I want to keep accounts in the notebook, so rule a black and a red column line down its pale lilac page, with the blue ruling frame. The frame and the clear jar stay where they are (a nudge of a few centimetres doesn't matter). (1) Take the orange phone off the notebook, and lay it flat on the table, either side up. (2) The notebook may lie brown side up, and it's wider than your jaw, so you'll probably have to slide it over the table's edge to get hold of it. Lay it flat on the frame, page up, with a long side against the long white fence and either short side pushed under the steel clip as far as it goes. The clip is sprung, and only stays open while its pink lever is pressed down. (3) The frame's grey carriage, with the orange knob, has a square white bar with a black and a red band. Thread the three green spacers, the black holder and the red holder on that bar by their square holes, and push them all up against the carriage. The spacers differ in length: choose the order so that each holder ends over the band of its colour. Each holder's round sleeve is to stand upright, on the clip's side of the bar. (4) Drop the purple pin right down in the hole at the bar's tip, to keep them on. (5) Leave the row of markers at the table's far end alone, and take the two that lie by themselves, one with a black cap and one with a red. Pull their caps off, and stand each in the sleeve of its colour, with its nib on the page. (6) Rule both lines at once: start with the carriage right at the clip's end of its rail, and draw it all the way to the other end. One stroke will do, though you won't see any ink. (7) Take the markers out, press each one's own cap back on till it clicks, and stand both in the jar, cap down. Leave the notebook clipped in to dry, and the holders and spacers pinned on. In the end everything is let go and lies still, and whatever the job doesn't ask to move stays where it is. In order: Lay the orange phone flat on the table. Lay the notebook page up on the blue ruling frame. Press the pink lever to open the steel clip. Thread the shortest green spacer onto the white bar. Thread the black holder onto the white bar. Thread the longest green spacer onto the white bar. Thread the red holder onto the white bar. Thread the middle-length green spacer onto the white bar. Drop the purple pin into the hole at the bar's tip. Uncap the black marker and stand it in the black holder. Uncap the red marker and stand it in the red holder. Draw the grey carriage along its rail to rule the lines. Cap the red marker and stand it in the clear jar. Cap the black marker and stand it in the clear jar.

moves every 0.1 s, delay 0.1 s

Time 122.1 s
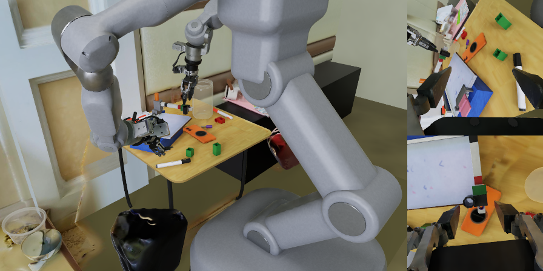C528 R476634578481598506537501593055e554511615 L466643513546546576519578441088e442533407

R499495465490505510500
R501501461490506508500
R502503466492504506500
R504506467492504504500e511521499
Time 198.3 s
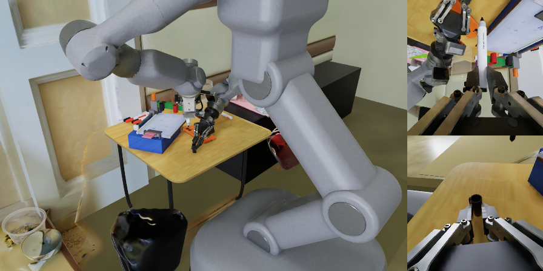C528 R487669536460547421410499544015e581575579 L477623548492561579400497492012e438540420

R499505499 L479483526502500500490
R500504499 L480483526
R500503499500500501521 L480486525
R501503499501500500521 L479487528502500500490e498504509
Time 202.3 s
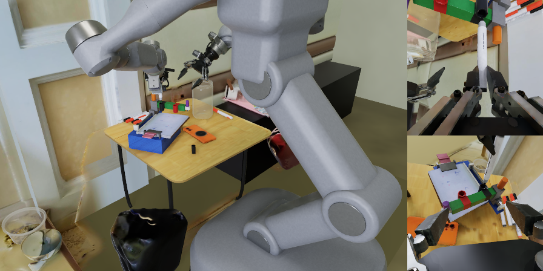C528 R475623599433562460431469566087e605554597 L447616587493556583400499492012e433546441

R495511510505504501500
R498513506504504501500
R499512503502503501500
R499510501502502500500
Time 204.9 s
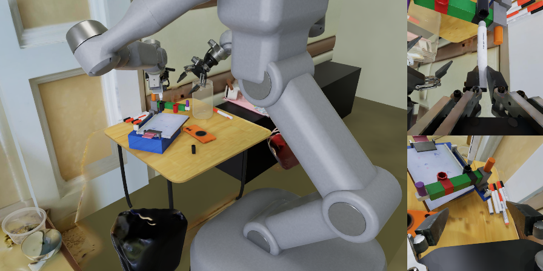C528 R472631605428564472439460568087e606557595 L447617588493557582400499492012e433547442

L500506499
L501506499
L501506499
L501504499
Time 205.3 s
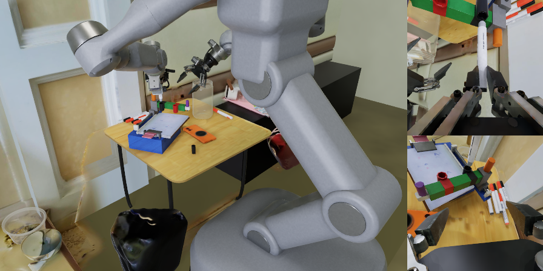C528 R472631605428564472439460568087e606557595 L447618588493557582400499492012e433547443

L501503499
L501502499
L501502499
L501502499
L501502499
hold
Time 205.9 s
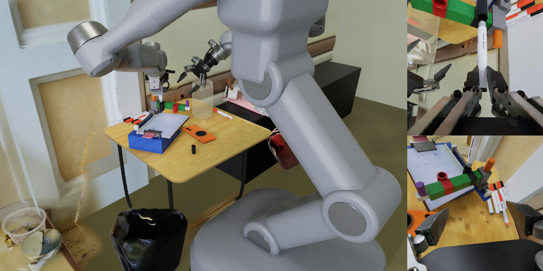C528 R472631605428564472439460568087e606557595 L447619588493557582400499492012e433547443

hold
hold
L501501499501500500490
L501502499
L500504498
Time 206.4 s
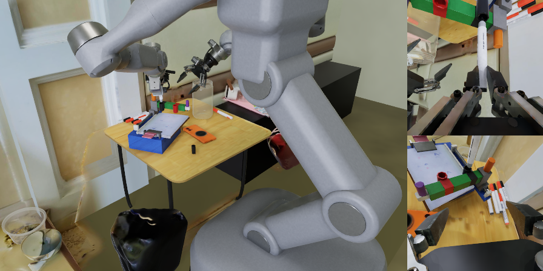C528 R472631605428564472439460568087e606557595 L447619588493556582400499492012e433547443

L499503499
L499502500
L500503500
L500503500
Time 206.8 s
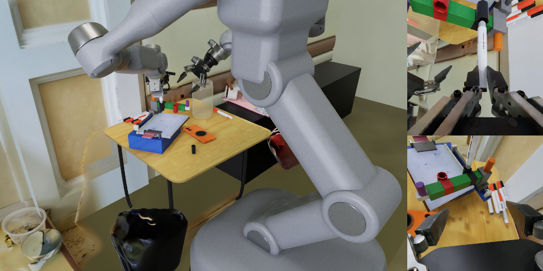C528 R472631605428564472439460568087e606557595 L447620588493556582400499492012e434548443

L500504500
L500504499
hold
hold
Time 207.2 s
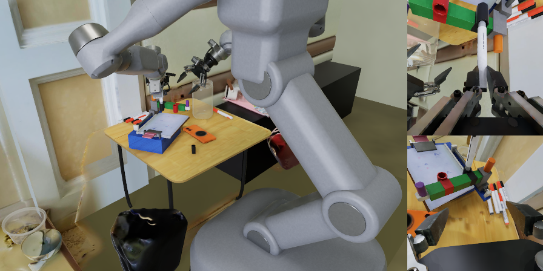C528 R472631605428564472439460568087e606557595 L447621588493556582400499492012e434548443

hold
L500503500
L500507500
L500509501
L500509501
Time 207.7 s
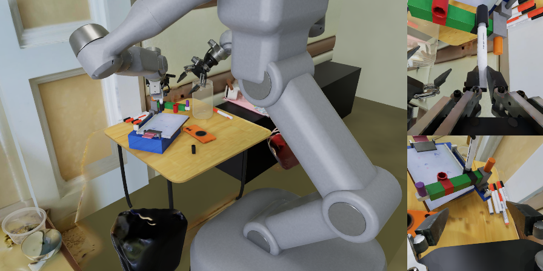C528 R472631605428564472439460568087e606557595 L447624588493556582400499492012e434549443

L500511501
L500513500
L500513500
L500510500
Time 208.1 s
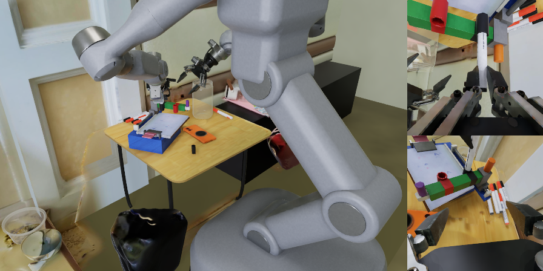C528 R472631605428564472439460568087e606557595 L447628588493556582400499492012e435550445

L500508501
L500508501
L500508501
L501508500
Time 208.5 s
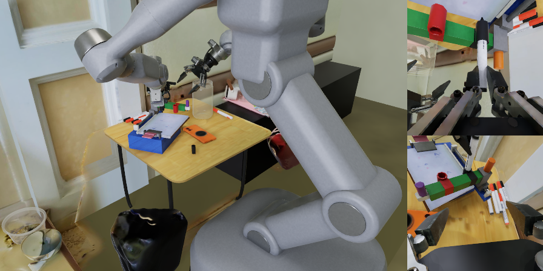C528 R472631605428564472439460568087e606557595 L447631589493556582400499492012e436551446

L500505500
hold
hold
hold
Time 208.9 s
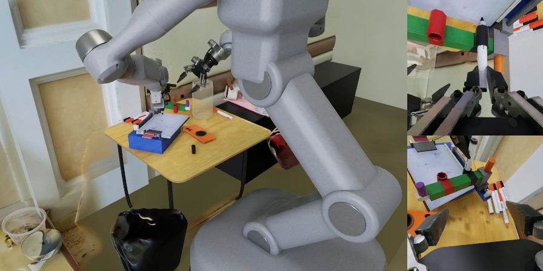C528 R472631605428564472439460568087e606556595 L447632589493557582400499492012e436552446

hold
R503485501500502499500 L500500500501500500521
R506471502499503498500 L500500500501500500521
R506464503499503499500 L500501499500500500517
R510466506498509497500 L500495492500500500506
R515468505497515494500 L501490485
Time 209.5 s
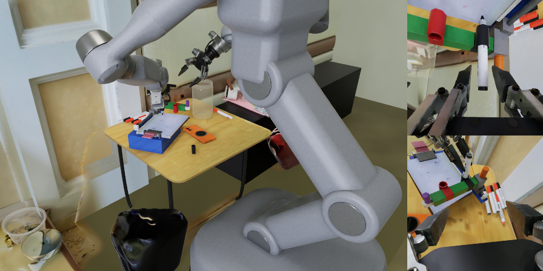C528 R475620606428566476443465574087e612552596 L448631588493556583400499492032e436551444

R519472504496516494500 L501488482
R521476503496516494500 L502487483
R521486505497514495490 L512490479498504500500
R519490503497511497490 L523495475495507501500
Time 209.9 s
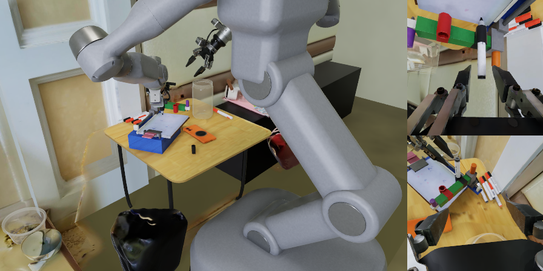C528 R481611608430570488458473587086e620547595 L448628581494556583400499493032e435548439

R519494504497511496492 L528497476495508502500
R519497505498512496490 L529500478496507501500
R518498504498511497492 L529505478497506501500
R520501503497511497494 L531508477497506501500
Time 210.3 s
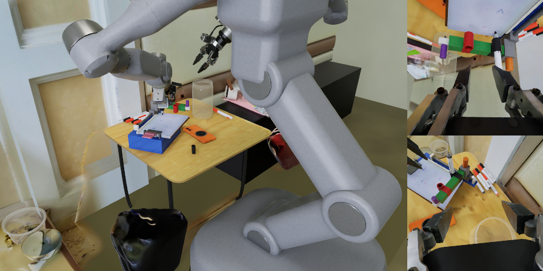C528 R489609609432574497474479594072e627544593 L460628571501561579400496504032e434544434

R514500503498507498500 L521507484497504500500
R515503503498507498491 L520507485497504500500
R518505505498510498492e513488498 L523509482498504501500
R521507504498511498494e515485498 L530512477497505501500e506504490
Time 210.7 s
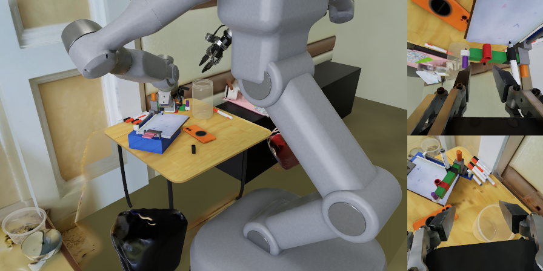C528 R494609611434575504486483598064e631542591 L469631565505564577401495511032e435544431

R516506502499507498500 L521508484498503500500
R515508502499507498491 L520507486498503500505
R518510505498510498491 L522509483498504501505
R522513504497512498494e511486499 L530513478497505500500
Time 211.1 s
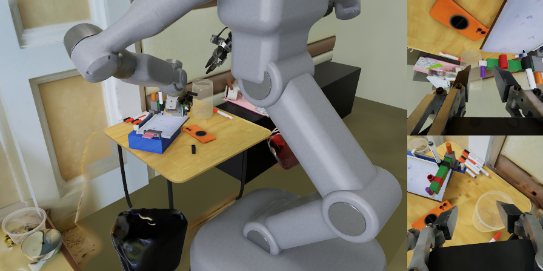C528 R500612612436576510496484599059e635538590 L477634559508566575401495516035e436545429

R515509502498508498500e507482505 L520509485498503500500
R516511501499506498492 L519509486498503500500
R516512504499509499492 L523511483497504501500
R521517504498512499494 L531514479497506500500
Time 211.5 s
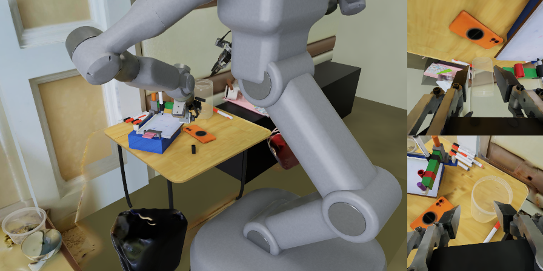C528 R506616614439577516510487599051e638534589 L486638553512568572402494521037e437546428

R514512501498508499500e504490502 L522508487498504500500
R513514500498507499491e502489504 L521510487498504500500
R515516505500509499491 L525512485498505500500
R519521503499511499494 L531516480497506500500
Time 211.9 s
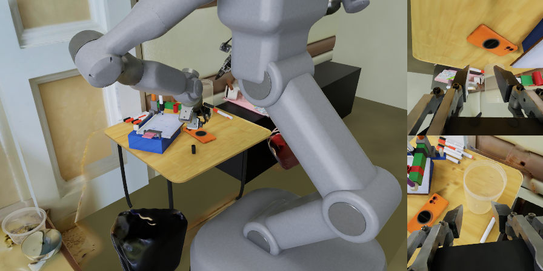C528 R512622616442578524525489596041e640533588 L497644546517571569404495529037e439548428

R514516500498508500500 L520511487498504500500
R514520503498509500494e501500498 L520512489496507500500
R517526506498513500494e500505496 L523517488495511501500
R518527503498512499495 L522515491496511501500e502507509
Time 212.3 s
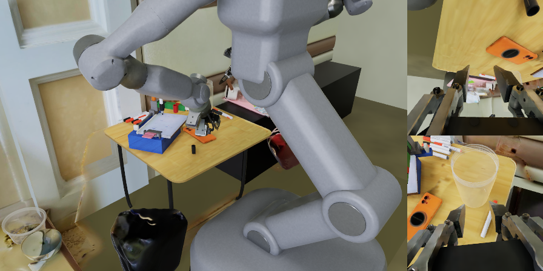C528 R516628617445578530537491592037e641534586 L506648541523573564407496538037e439550430

R516528502498512501500 L509508495498505501500e502504503
R516533503499514501500 L500502499
R516532501498512500500
R512532499498512501500
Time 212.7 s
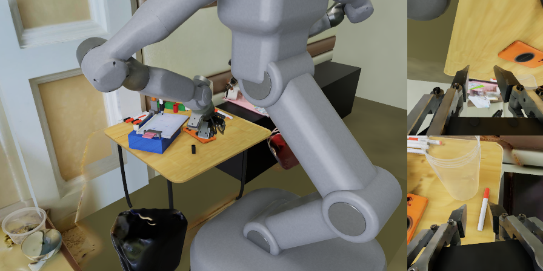C528 R522639618450578538553493584034e641541581 L510651539527575560410496544037e440552432

R511532504499513502500
R511533500498512501500
R508520500499507500500
R504516500500505501500
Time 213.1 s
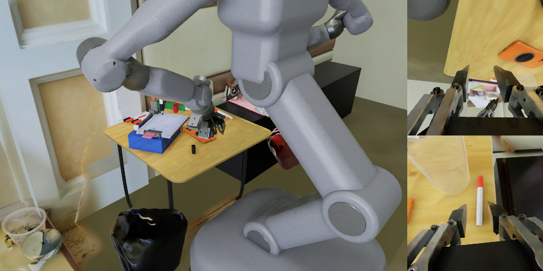C528 R525650619455578544566496575034e640550574 L510651539527575560410496544037e440552432

R503517502500506501500
R504519500499506500500
R502514501500505500500
R502510502500504501500
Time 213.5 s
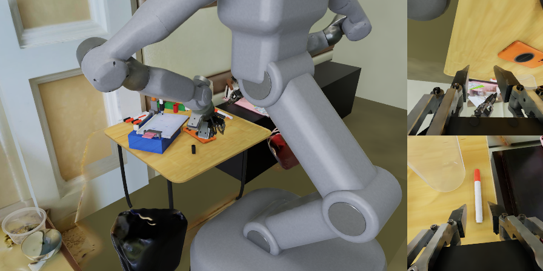C528 R526656619457577547571497570034e638555570 L510651539526575560410496544037e440552432

R502509501
R502509501500503500500
R502510501500503500500
R501509500500503501500
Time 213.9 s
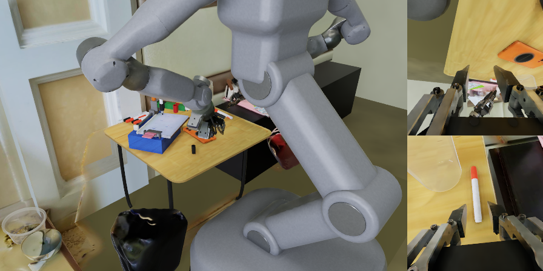C528 R526659619458577549575498566034e637558568 L510651539526575560410496544037e440552432

R502507502
R501504501
R501502502
R501500502
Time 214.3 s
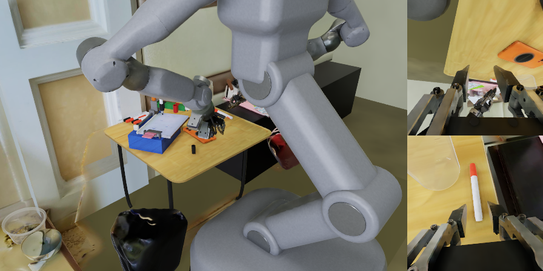C528 R526661619459576550576498565034e636559567 L510651539526575560410496544037e440552432

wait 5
R498510503
R496518505
R496519504
R497513503
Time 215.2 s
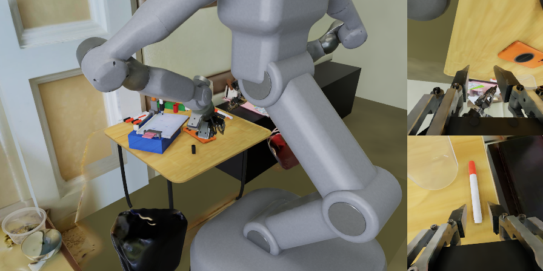C528 R526666620459576550576498565034e634561566 L510651539526575560410496544037e440552432

R497511503
R497510502
R497509502
R497508502
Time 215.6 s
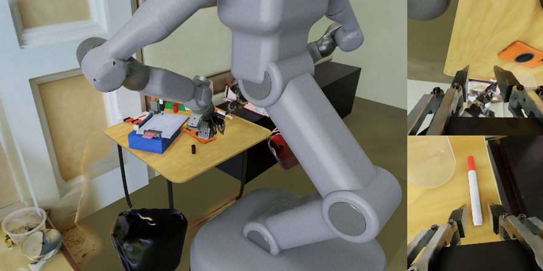C528 R525670621459576550576498565034e631564566 L510651539526575560410496544037e440552432

R497507502
R498507502
R498507501
R498504501500500500466
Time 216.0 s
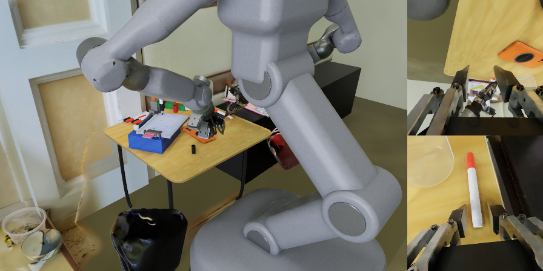C528 R524672622459576550576498565034e630565566 L510651539526575560410496544037e440552432

R498501500499500500466
R498500500500500500477
R499500500500500500488
R499500499500500500488
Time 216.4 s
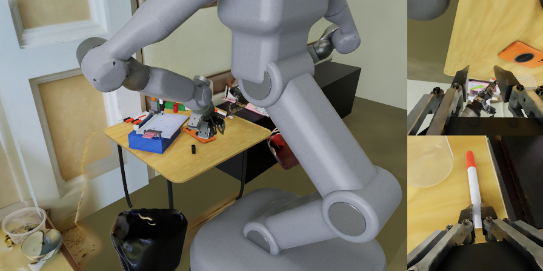C528 R524673622459576550576498565013e630565566 L510651539526575560410496544037e440552432

R499500499500500500488
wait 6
R503486495
R507472490
R513469483501495498490
R518474477503491496490
R517483478505486494490
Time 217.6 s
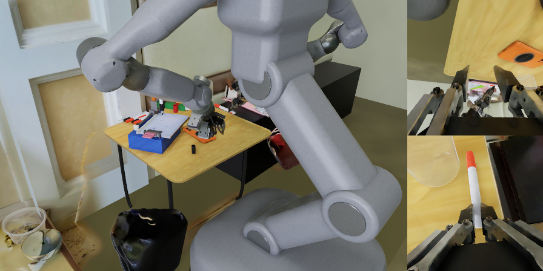C528 R528662617458576550572494569013e636558568 L510651539526575560410496544037e440552432

R512489479505483493490
R511492482506483492490
R510492482507482492490
R509493479506482493490
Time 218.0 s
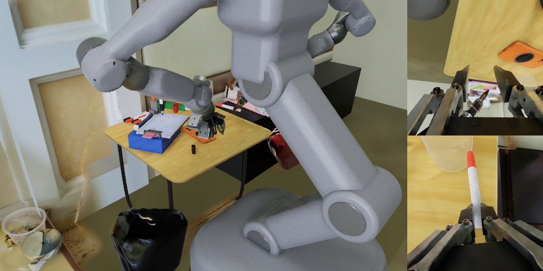C528 R532658610455576547555482582013e641550572 L510651539526575560410496544037e440552432

R509493480506483493490
R509493479507483493490
R508493478507482493490
R508494477507482493490
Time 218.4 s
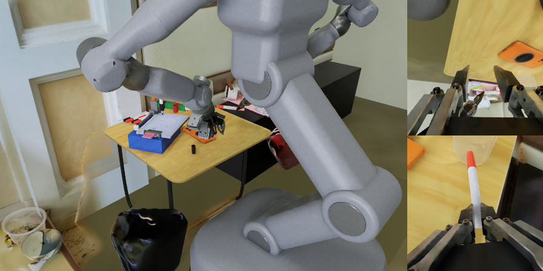C528 R535655603451576543531469590013e644542577 L510651539526575560410496544037e440552432

R507494478507483493490e504486506
R506494477507483493490
R506494478507483494490
R506495478507482494490
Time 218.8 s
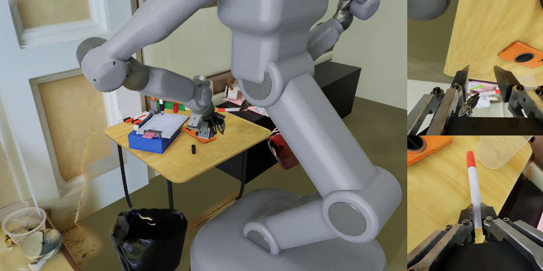C528 R538652593447576539501455589013e645536581 L510651539526575560410496544037e440552432

R505495479508483494490
R503494479508483495490
R502494478508483495490
R502495480508483495490
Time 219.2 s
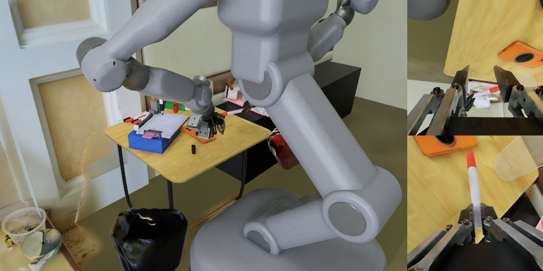C528 R539650585444575534475445580013e645532583 L510651539526575560410496544037e440552432

R500495479508483495490
R500495481509483495490
R499495481509483496490
R499496481509484496490
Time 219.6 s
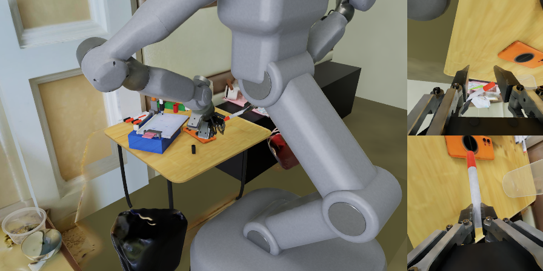C528 R539648577440575530453438563013e644531586 L510651539526575560410496544037e440552432

R499497482509484496490
R497496482509483496490
R497496483509483496490
R496496484509484497490e501501498
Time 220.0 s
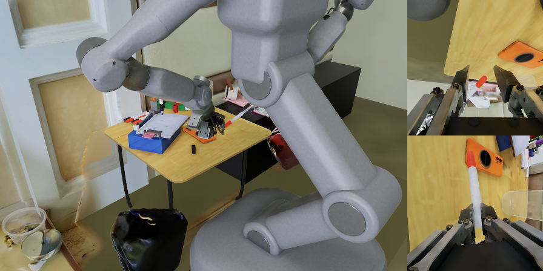C528 R538647570438574525437433540013e643531587 L510651539526575560410496544037e440552432

R496497484510484497490e502503496
R496498485510485497490
R494498484509484497490
R493497486510484498490
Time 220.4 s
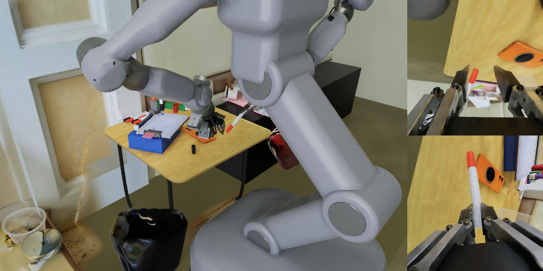C528 R536646565435573521427433513013e642532587 L510651539526575560410496544037e440552432

R492497486510484498490
R492499486510484498490e502505495
R490498487510484499490e504506493
R493499489510485498490
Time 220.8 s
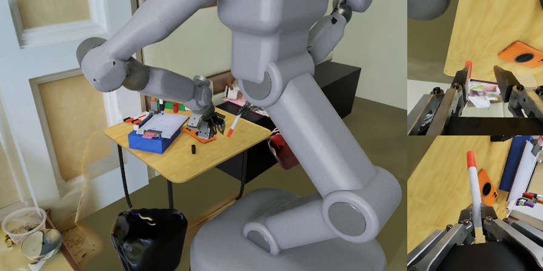C528 R533645560433572517426434487013e641533587 L510651539526575560410496544037e440552432

R493500490510485498490
R491499490511484499490
R490499490511484500490
R491501492511485499490e501506495
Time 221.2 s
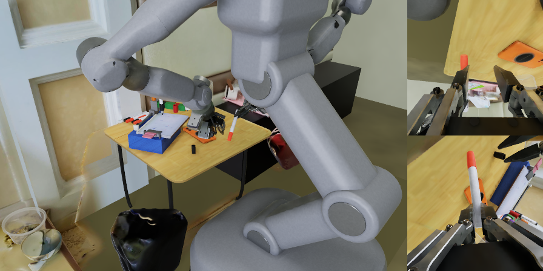C528 R529644556430570512433440457013e641535586 L510651539526575560410496544037e440552432

R492502494511485499490e502506494
R492502495511485500490
R493503496512485500490
R492502496512485500490
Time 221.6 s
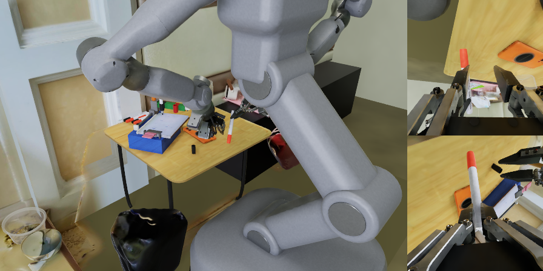C528 R525644553428569507446450433013e640537586 L510651539526575560410496544037e440552432

R492502496512485500490
R492503498513485500490
R492504498512485500490
R493503498512485500490
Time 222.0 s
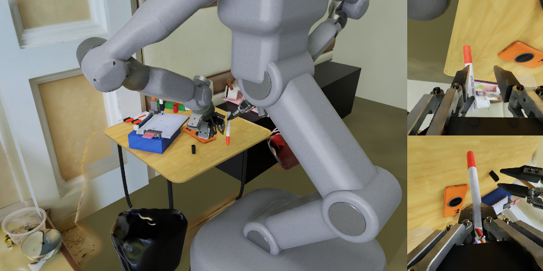C528 R522644552426568503461462416013e638539586 L510651539526575560410496544037e440552432

R493503499513485501490
R497503500507492501490
R498504501507492501490
R496503500511487501490
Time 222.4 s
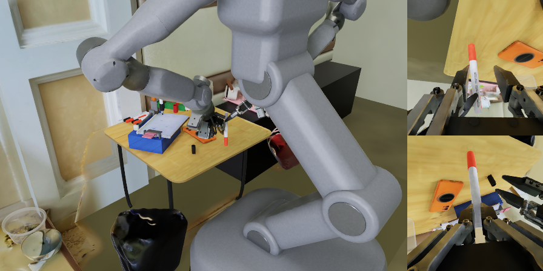C528 R519645551425566500478474406013e636540587 L510651539526575560410496544037e440552432

R496505501513486501490
R496504501513486502490
R499506501513486502490
R500506502513486502490
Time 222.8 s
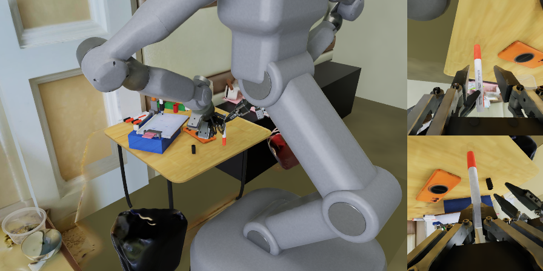C528 R517646551423564495501494400013e635540589 L510651539526575560410496544037e440552432

R501505502507492500490
R501503502
R500501502
hold
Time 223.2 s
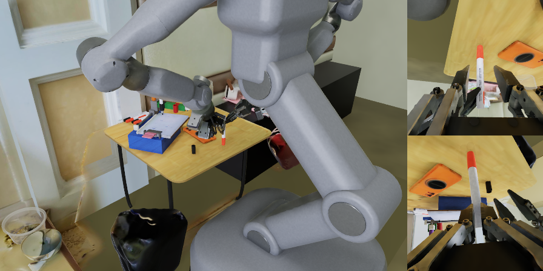C528 R517647551423564494508500400013e634540589 L510651539526575560410496544037e440553432

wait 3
L503509507
L506517513
L508522517
L506523516
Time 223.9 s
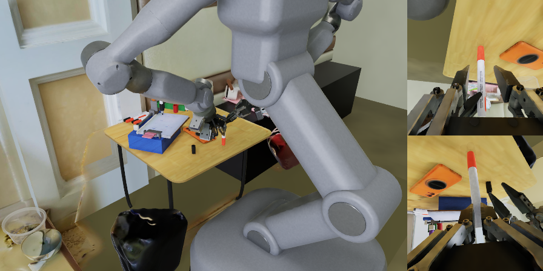C528 R517647551424564494508500400013e634540589 L512656543527575560410496544037e442556436

L505521515
L504518512
L504515510
L503509506
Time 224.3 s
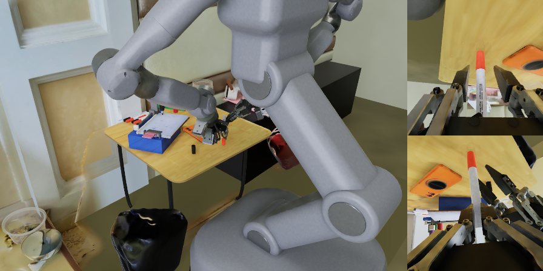C528 R517647551424564494508500400013e634540589 L514663549526575560410496544037e445561442

L502507505
L502507505
L503507506
L503506505
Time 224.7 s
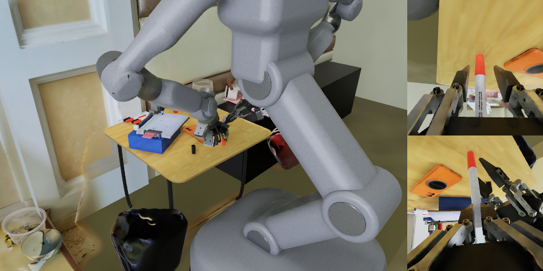C528 R517647551424564494508500400013e634540589 L515666550526575560410496544037e446563444

L503506505
L503506505
L503506504
L502503503500500499463
